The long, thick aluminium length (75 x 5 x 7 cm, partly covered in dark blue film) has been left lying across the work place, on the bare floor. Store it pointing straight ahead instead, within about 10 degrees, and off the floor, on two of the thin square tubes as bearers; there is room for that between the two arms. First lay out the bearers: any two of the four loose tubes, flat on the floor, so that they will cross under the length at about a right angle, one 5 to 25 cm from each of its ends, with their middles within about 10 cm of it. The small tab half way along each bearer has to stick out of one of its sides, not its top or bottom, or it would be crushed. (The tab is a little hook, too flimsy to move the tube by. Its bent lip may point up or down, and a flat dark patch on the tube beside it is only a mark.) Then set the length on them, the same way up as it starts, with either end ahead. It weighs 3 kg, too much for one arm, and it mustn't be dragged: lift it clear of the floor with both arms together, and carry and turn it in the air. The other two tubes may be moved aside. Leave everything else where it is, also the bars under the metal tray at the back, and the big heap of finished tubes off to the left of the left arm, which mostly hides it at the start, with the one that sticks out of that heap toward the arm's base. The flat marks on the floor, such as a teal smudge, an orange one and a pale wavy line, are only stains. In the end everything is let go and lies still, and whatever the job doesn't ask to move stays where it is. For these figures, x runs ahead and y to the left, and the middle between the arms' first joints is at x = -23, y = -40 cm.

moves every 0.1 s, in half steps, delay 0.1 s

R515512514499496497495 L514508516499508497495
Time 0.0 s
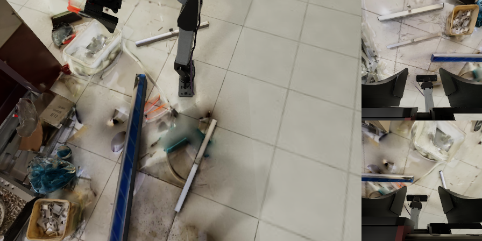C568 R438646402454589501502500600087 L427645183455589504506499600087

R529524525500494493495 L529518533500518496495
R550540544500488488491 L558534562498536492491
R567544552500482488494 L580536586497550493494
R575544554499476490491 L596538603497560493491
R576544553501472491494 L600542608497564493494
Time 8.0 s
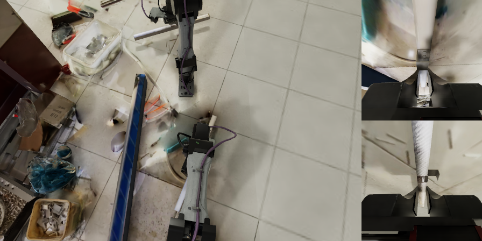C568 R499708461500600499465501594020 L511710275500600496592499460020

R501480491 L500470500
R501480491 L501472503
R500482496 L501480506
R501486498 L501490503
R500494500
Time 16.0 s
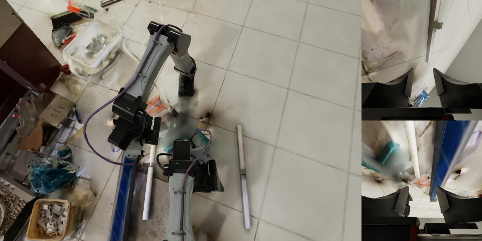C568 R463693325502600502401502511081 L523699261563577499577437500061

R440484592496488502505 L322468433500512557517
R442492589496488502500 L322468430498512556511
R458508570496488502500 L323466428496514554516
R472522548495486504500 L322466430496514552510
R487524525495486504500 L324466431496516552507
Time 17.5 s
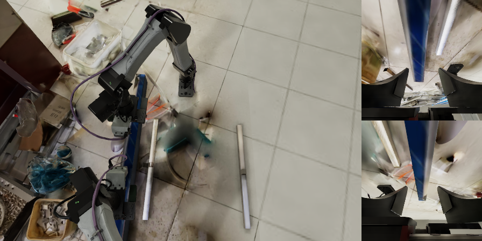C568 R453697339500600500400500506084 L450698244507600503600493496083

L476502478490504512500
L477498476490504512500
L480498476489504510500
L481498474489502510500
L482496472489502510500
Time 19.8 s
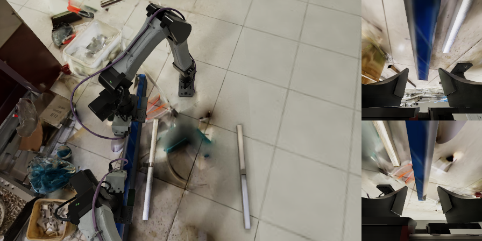C568 R453697340500600500400500506084 L447698240501600499600498493083

hold
L520496506500498500496
L543490511
L585486518500496500492
L622486525498496499494
L643494524497492498492
L648500525497488498495
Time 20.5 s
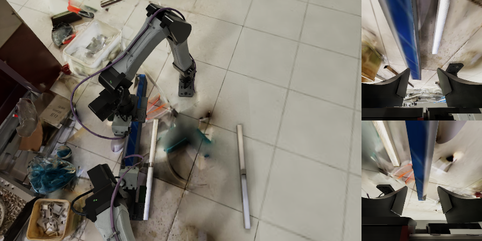C568 R453697340500600500400500506084 L463695245500600500600500490074

L649508523497484498492
L648514525497482498494
L648518525498482499491
L648522528498480499494
L646524531500480500492
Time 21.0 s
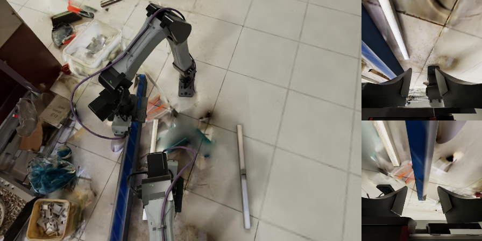C568 R453697340500600500400500506084 L493695249501600498599499490062

L646528538500480500495
L646532545502482501500
L649530556504482500500
L652528558507484500500
L652528558507484500500
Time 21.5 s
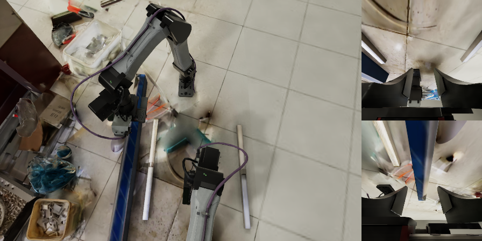C568 R453697340500600500400500506084 L525699254500600496600500491058

L654532555506484499500
L655534551506486499500
L645534544503486499500
L633534537502488501500
L600534525499488502500
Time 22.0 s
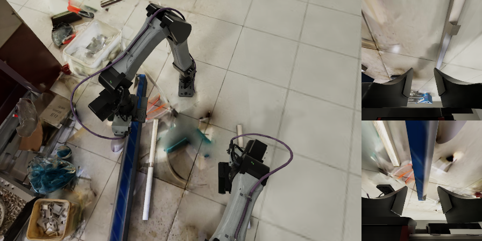C568 R453697340500600500400500506084 L553702263502600500600498494058

L574534514496490502500
L544534504495492504500
L534536503495494504500
L522532499495496504500
L520528498495498504500
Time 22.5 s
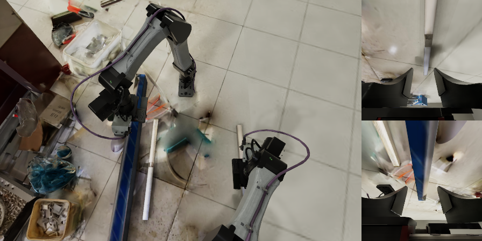C568 R453697340500600500400500506084 L559705264502600499600498497058

L517524499
L514524500
L513524499
L513524499
L511520498
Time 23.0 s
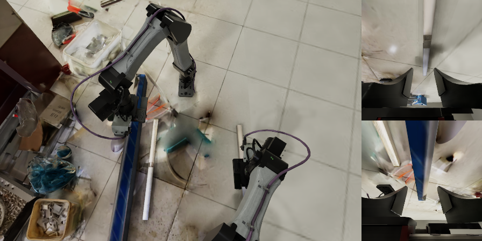C568 R453697340500600500400500506084 L560706264501600498600499498057

L507512500
L503502502
hold
hold
hold
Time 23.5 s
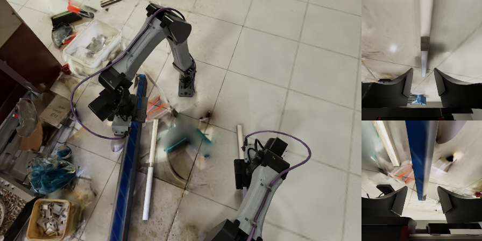C568 R453697340500600500400500506084 L562707264500600498600500498057

hold
L500518496
L504534493
L504548493
L503560495
L504554500
L506546506
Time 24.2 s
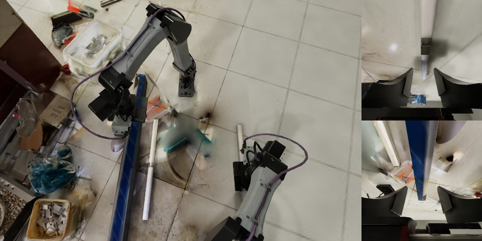C568 R453697340500600500400500506084 L561714262499600495600501498057

L507530507
L506520506
L502516504
L502514501
L502514501
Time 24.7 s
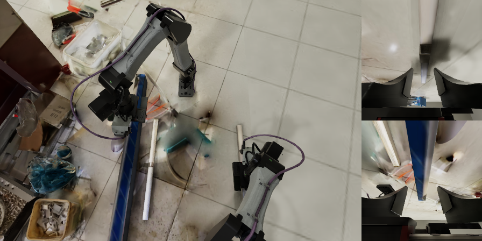C568 R453697340500600500400500506084 L562716263500600497600500498057

L500510500
L502504501
hold
hold
hold
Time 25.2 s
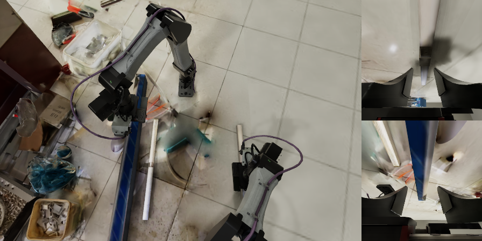C568 R453697340500600500400500506084 L562717263500600498600500498057

hold
hold
L498500499500498500483
L498502499500498500483
L500502500500500500460
L501498503502500501460
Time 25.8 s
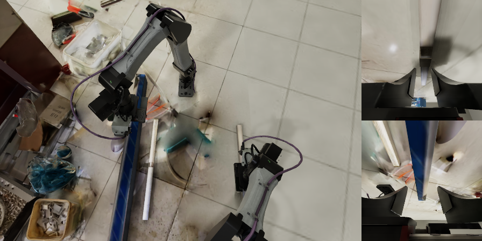C568 R453697340500600500400500506084 L562718263500600497600500498025

L502498504502500501470
L501498503500500500481
L501498503500500500481
L501498503502500501481
L501490503502500494490
L500480504500500488490
L498476503501500472490
L499470502502502456490
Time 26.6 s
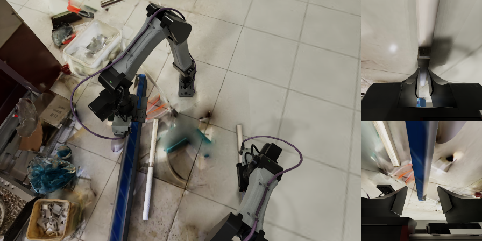C568 R453697340500600500400500506084 L562718263501600497600499498020

L498468503500502443490
L505466508500504436490
L515466510503506431490
L519466507505508428490
L520466506504508427490
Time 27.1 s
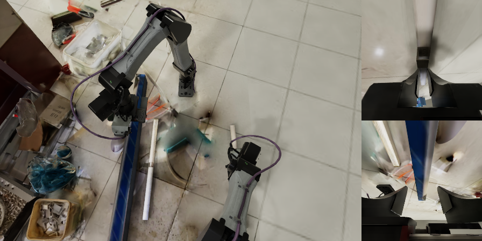C568 R453697340500600500400500506084 L557718262532595496595468501020

L520468506504510427490
L520470506504510427490
L517472503507510426490
L515476502507508426490
L512480503507508429490
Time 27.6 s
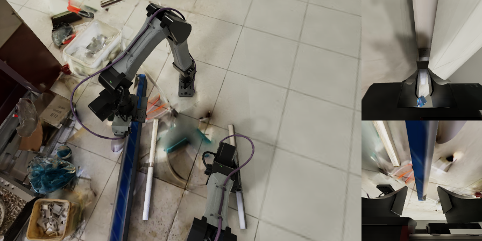C568 R453697340500600500400500506084 L557717263562578495578438502020

L512484503507508433490
L511488502506508438490
L511492502506510449490
L508496498504508460490
L507500497505508473490
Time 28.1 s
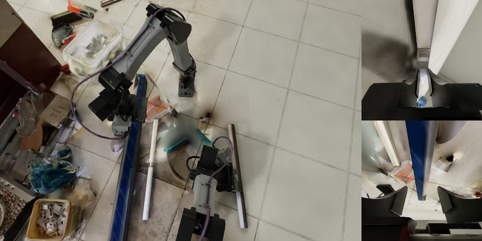C568 R453697340500600500400500506084 L558717263582557495557418501020

L503502495506506480490
L500502496504504486490
L498502496505504489490
L497502498504504490490
L497502498504504490490
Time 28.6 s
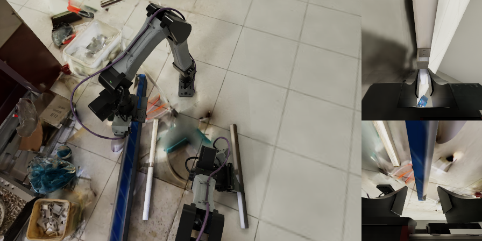C568 R453697340500600500400500506084 L559717263584553494554416501020

L497502498504504490490
L497502498504502493490
L497502498
hold
hold
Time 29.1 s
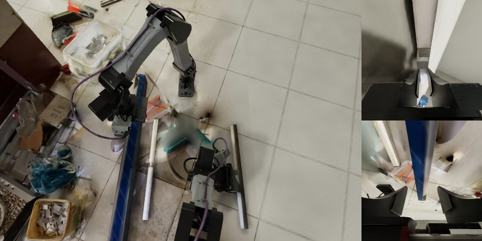C568 R453697340500600500400500506084 L559717263586550494550413500020

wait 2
L499502502503502499490
L498504503502502497490
L496504502503500495514
L493504503503500495507
L491502504502500497508
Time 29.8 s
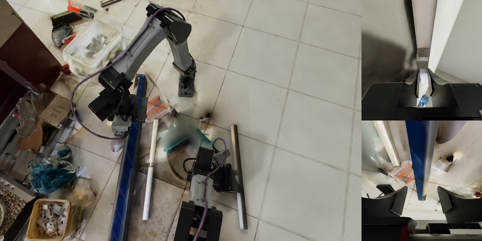C568 R453697340500600500400500506084 L559717262588546493546411497028

L486504503
L481504504495496504500
L479502503492496505500
L475500503492496505500
L471498501490496505500
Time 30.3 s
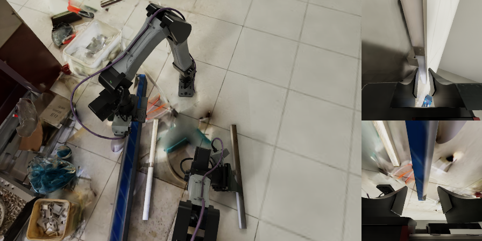C568 R453697340500600500400500506084 L556717263589545494544411493027

L461494501490496508500
L454488502489496510500
L465488499489496510500
L454468497489498517509
L446446496491498522509
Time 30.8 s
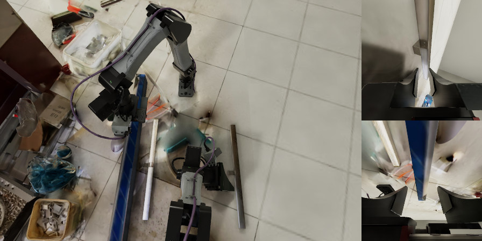C568 R453697340500600500400500506084 L549717264588547495546412494030

L453448496492498521506
L468454494492498516500
L490458489491498506500
L500460493491498504500
L504458498493498500500
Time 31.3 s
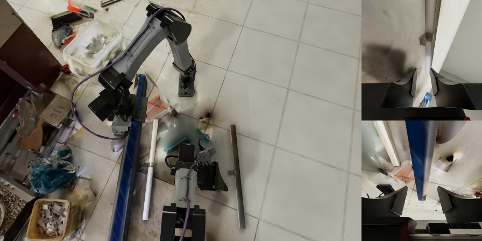C568 R453697340500600500400500506084 L543716264584555494554416495035

L504458500493496500500
L504462500496496500500
L506474499496496500500
L504488498493498500500
L502498497493498500500
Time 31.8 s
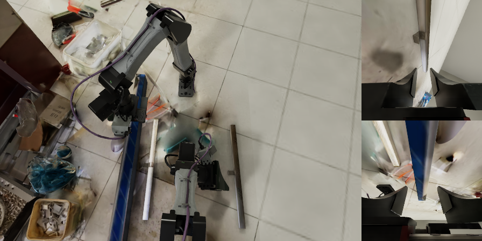C568 R453697340500600500400500506084 L543710264583555495555416496035

hold
L501504498
L501506498
L501506498
L500506500
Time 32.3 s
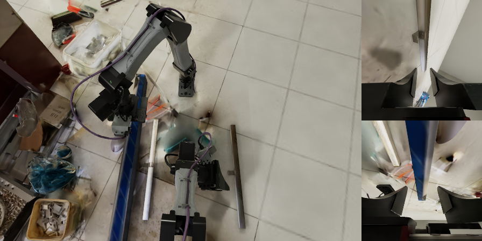C568 R453697340500600500400500506084 L543710264583555495555416498035

L500506500
L500506500
L500506500
L500504500
L478500493500500507509
L455496488502500515509
L412484475501502532514
L374470468504502545509
L345454461507504552513
L334450452507508556509
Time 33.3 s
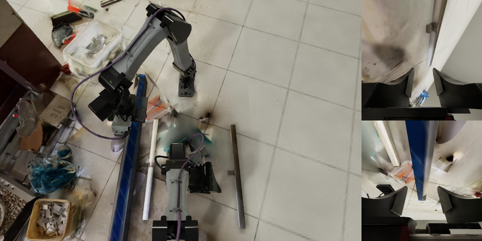C568 R453697340500600500400500506084 L524707262571571498571429500057

L329454441502510556514
L330458433498510556509
L329458430496512554513
L329456430496514554509
L328454431497514553514
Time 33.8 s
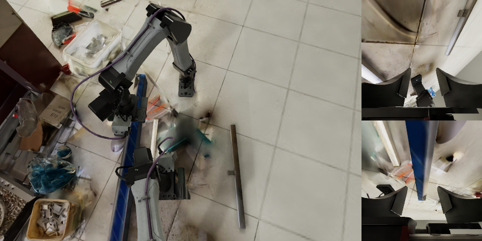C568 R453697340500600500400500506084 L494701255548588500588452500075

L328454431496514552509
L328456431495514553506
L329458434496514554500
L345468438496514552500
L358476443495512549500
